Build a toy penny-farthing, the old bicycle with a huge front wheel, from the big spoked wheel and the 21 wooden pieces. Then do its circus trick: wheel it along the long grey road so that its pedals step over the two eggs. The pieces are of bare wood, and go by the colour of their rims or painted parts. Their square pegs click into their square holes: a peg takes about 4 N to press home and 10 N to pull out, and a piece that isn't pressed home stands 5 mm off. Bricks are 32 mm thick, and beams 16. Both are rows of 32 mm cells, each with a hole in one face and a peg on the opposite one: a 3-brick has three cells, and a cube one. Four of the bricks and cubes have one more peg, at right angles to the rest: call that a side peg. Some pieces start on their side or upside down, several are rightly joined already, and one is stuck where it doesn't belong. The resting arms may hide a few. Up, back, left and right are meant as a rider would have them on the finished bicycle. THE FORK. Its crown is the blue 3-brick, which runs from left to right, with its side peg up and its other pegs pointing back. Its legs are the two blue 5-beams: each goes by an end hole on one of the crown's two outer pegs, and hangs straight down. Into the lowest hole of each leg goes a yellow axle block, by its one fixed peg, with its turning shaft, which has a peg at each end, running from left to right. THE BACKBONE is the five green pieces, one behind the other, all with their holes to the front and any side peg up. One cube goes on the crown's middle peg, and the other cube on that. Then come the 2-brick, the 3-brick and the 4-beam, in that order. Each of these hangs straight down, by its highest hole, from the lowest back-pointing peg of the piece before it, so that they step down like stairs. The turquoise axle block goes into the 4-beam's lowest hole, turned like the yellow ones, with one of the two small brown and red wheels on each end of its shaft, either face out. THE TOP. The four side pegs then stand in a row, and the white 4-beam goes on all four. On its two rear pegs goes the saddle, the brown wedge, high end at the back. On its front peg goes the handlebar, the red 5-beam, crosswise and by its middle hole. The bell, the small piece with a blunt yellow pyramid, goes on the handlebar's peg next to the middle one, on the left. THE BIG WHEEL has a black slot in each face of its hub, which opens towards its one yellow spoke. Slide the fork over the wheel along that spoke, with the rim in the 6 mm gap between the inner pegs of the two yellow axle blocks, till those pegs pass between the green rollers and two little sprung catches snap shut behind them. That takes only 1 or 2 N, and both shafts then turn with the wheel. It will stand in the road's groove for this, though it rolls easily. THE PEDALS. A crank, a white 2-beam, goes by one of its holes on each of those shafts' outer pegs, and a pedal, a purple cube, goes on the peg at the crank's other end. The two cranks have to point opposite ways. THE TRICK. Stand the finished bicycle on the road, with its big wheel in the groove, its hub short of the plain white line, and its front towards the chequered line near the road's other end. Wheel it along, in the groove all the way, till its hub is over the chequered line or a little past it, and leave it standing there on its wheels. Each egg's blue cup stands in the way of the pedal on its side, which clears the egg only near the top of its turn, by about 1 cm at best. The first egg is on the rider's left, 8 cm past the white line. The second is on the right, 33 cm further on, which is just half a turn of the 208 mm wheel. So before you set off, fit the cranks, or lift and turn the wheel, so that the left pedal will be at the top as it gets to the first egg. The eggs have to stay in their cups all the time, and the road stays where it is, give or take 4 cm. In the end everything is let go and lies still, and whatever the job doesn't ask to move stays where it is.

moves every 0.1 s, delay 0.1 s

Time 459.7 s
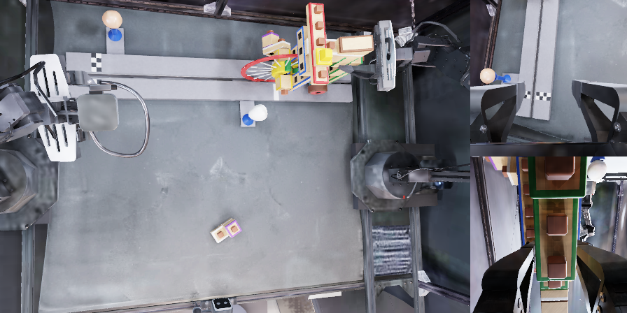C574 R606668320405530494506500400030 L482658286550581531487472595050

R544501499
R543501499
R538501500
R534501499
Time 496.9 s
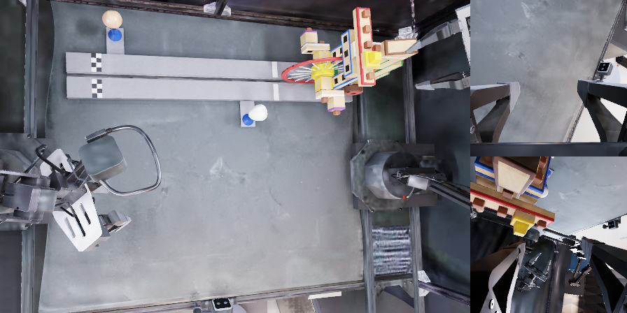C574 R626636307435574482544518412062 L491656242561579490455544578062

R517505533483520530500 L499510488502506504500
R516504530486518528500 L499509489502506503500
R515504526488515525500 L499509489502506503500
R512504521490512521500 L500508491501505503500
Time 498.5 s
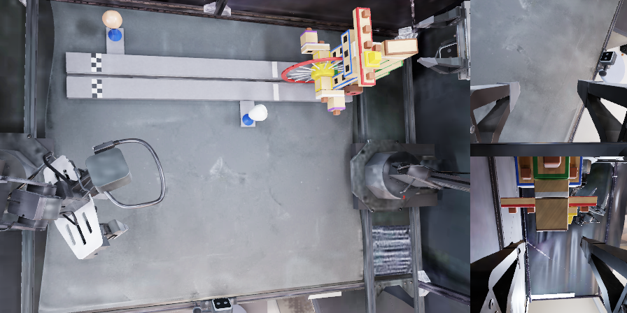C574 R633639321404527494507501400062 L491658239557581488459541581062

hold
R493509500
R486519500500500500500
R478528500499501501500
R471533498
R474530498
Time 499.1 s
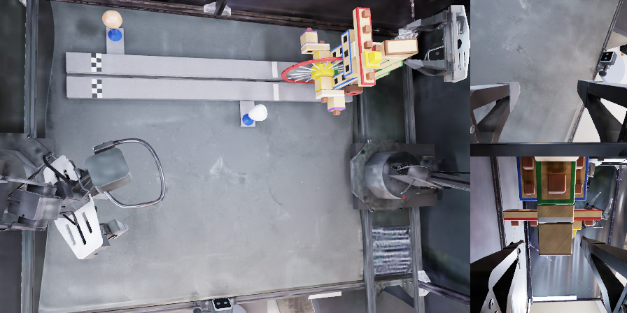C574 R629646322404527496504502400062 L491658239557581488459541581062

R478525498
R487514498
R492507498
R496502497
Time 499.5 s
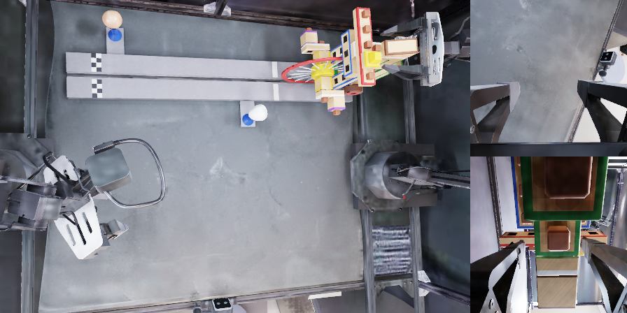C574 R623653321404526496504501400062 L491658239557581488459541581062

R496501497
R497501497499499500460
R497500497499499500460
R497500497499499500460
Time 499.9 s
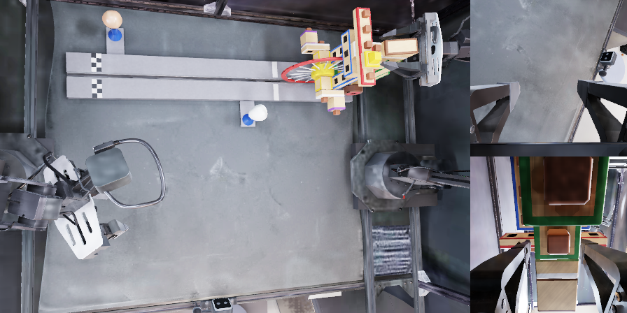C574 R623653321404526496504501400039 L491658239557581488459541581062

R498500498500499500470
R498500498500499500470
R499500499500500500470
hold
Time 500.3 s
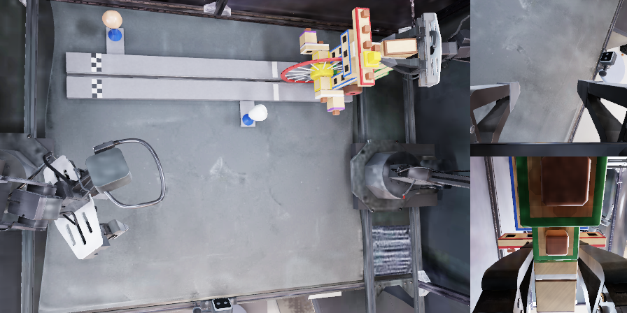C574 R622653321404526495505501400031 L491658239557581488459541581062

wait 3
R493500500
R485501500
R476501500
R471501500500500499490
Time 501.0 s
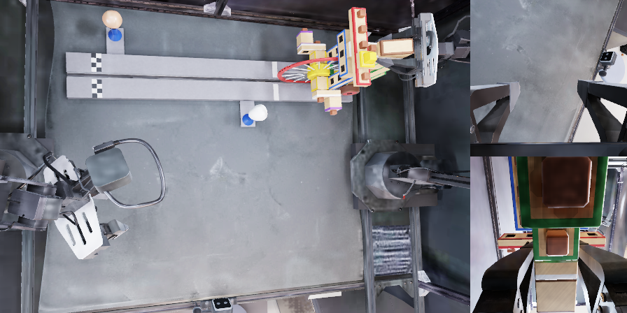C574 R619653320404526495505501400031 L491658239557581488459541581062

R470501500
R470501500
R472501501
R474501501
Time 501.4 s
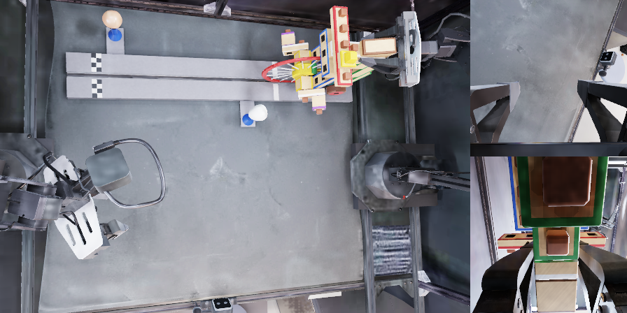C574 R608653320404527495506501400031 L491658239557581488459541581062

R479501501
R483501501
R490501502
R496501502
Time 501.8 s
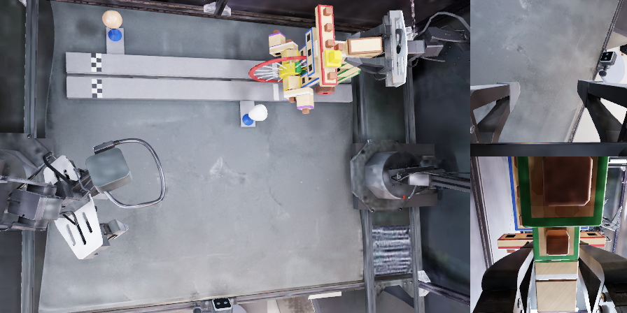C574 R600653319404527495506501400031 L491658239557581488459541581062

R500501502
R501501502
R501501502
R501501502
R501501502
R501500502
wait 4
R491501501
R482501500
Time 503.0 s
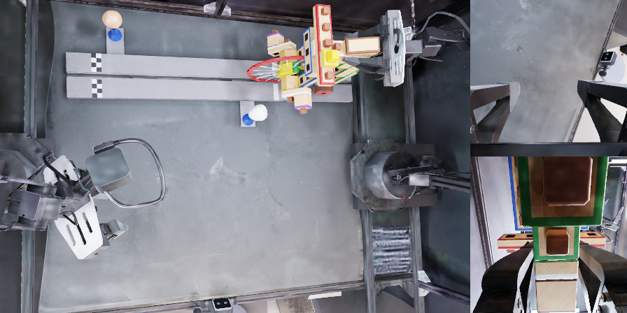C574 R599653320404527496505501400031 L491658239557581488459541581062

R471501499
R466502499
R464501499
R463501499
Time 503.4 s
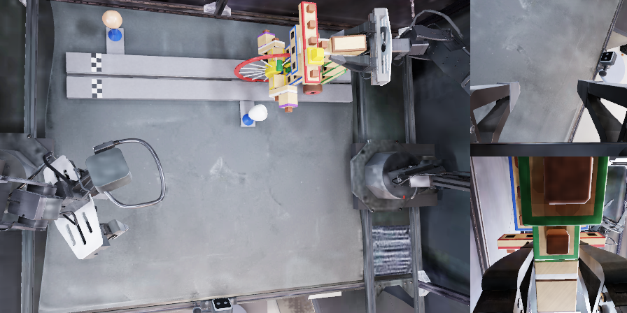C574 R590653319404527496505501400031 L491658239557581488459541581062

R464501499
R463501499499500500490
R464501499
R464501499
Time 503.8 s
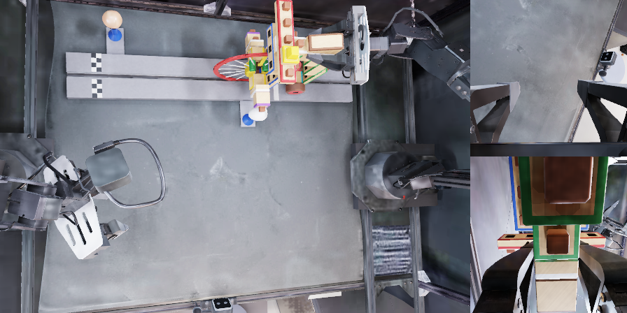C574 R577653319404527496505501400031 L491658239557581488459541581062

R463501498
R463501499
R463500498
R464500498
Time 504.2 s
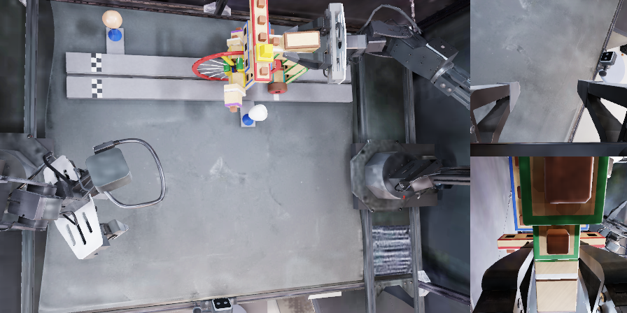C574 R566653318404527496504501400031 L491658239557581488459541581062

R464501498
R464500498
R463500498
R463500498
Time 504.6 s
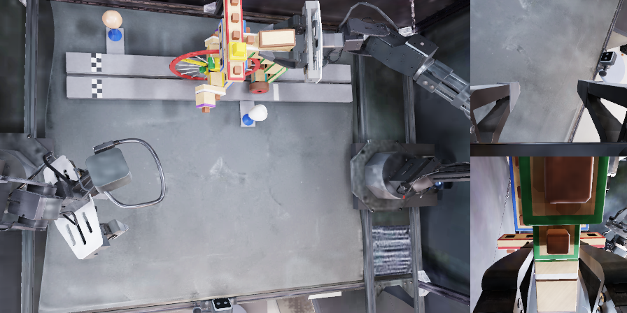C574 R552653318404528496505501400031 L491658239557581488459541581062

R463500499500500501490
R464500498
R464500498
R465501498
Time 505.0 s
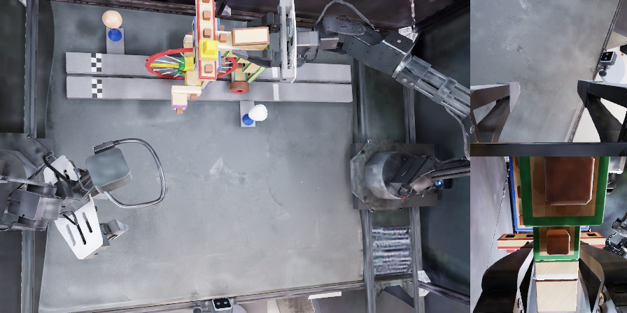C574 R539653317404527496504501400031 L491658239557581488459541581062

R467501498
R468500497
R473500498
R477500497
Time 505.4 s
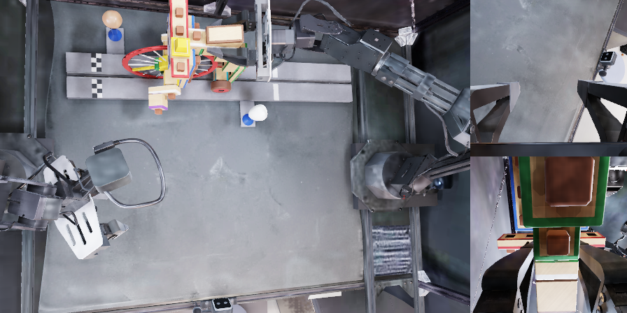C574 R527653317404527496504500400031 L491658239557581488459541581062

R487500497
R494501497
R498501498
R499500498
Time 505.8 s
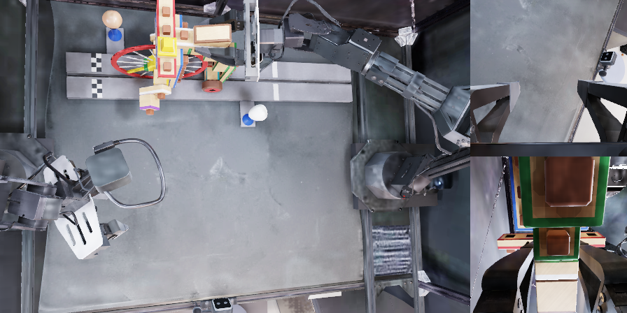C574 R523653317404527496504501400031 L491658239557581488459541581062

R500500497
R500501497
R500501497
R500501497
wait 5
R492500498
R483500498
R474499498500499500490
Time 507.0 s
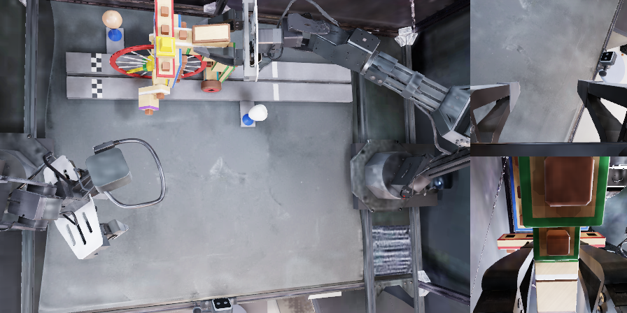C574 R521653317404527496504501400031 L491658239557581488459541581062

R469500498
R466499499
R466499499
R466499499
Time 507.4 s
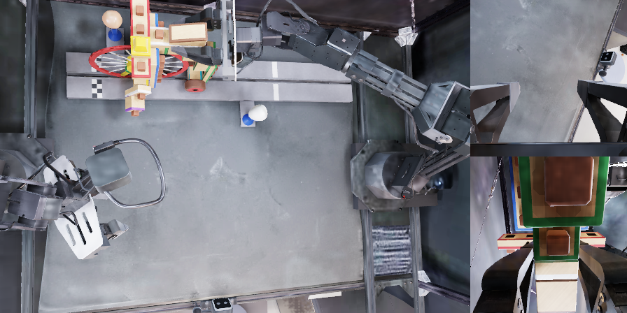C574 R510653316404527496505500400031 L491658239557581488459541581062

R466499500
R466499499
R466499500500499500490
R468499500
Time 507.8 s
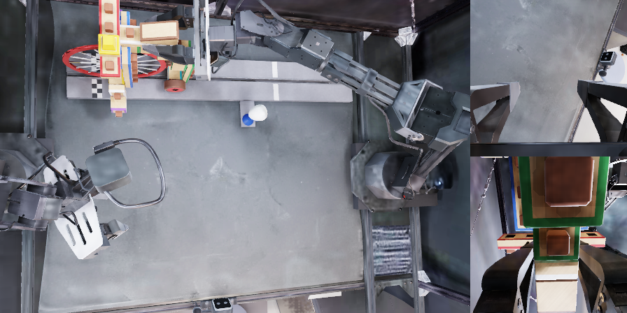C574 R498653315404527496505500400031 L491658239557581488459541581062

R470499499
R474499498
R478500498
R484499499
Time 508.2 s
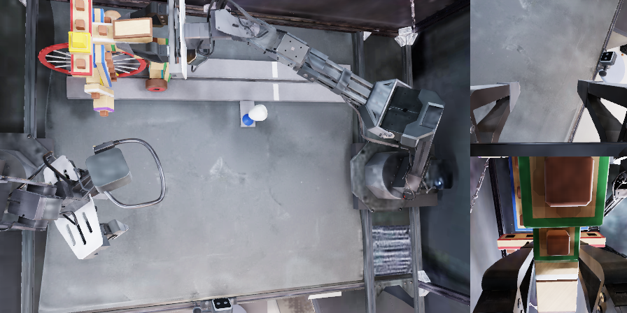C574 R488653315404527495505500400030 L491658239557581488459541581062

R488499499
R494498500
R498499500
hold
